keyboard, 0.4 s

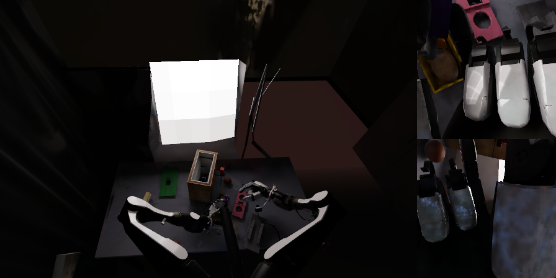R 205 1011 495, -99 -1 -14, 12 -50 -86, 58, tips 15 111 75, 17 29 82, 19 75 9, 38 72 0, 53 70 -9. L 96 1026 460, 20 21 96, 66 69 -29, 17, tips 29 -95 67, 29 -51 70, 21 -77 4, 37 -74 -6, 52 -73 -17. Camera 1165, 1 74 67, 100 -1 0

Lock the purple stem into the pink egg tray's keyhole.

R> a32 f2 s9 k2 j4 x2 L> r1 w1 i1 x17
